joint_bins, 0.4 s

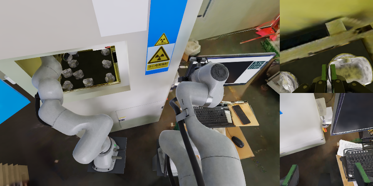R joints -2 -63 -7 -162 -3 127 -6, 349 -279 626, 46 1 -89, 3 -100 0, 86. L joints -113 -75 102 -78 111 90 -100, 675 656 403, 0 63 -77, 100 0 0, 5. Camera -154 7 1365, 48 0 -88, 5 -100 2

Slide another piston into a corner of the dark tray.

128 128 128 128 128 128 128 255 104 120 133 171 134 132 146 0
